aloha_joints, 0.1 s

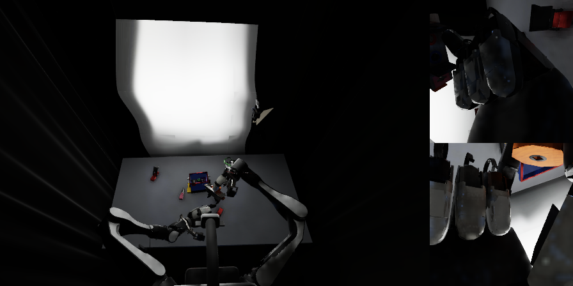R joints 3 -71 71 -13 -76 21, 411 -56 222, -22 82 -53, -52 36 77, 39, tips 30 107 76, 33 42 82, 25 75 10, 40 75 -2, 55 74 -17. L joints 58 -70 41 151 38 140, 312 -24 188, 60 -48 64, 49 -41 -77, 54, tips 32 -114 72, 34 -34 75, 16 -73 11, 30 -72 -4, 44 -72 -18. Camera -43 -9 1192, 62 -3 -79, -2 -100 3
[1.005, -1.219, 0.718, 2.630, 0.668, 2.437, 0.57, 0.032, -0.114, 0.072, 0.034, -0.034, 0.075, 0.016, -0.073, 0.011, 0.030, -0.072, -0.004, 0.044, -0.072, -0.018, 0.049, -1.246, 1.233, -0.227, -1.334, 0.361, 0.41, 0.030, 0.107, 0.076, 0.033, 0.042, 0.082, 0.025, 0.075, 0.010, 0.040, 0.075, -0.002, 0.055, 0.074, -0.017]

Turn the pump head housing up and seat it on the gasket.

[0.974, -1.290, 0.776, 2.560, 0.707, 2.399, 0.64, 0.032, -0.113, 0.072, 0.034, -0.034, 0.075, 0.016, -0.073, 0.011, 0.030, -0.072, -0.004, 0.044, -0.072, -0.018, 0.049, -1.246, 1.233, -0.227, -1.334, 0.361, 0.00, 0.030, 0.107, 0.076, 0.033, 0.041, 0.082, 0.025, 0.075, 0.010, 0.040, 0.075, -0.002, 0.055, 0.074, -0.017]
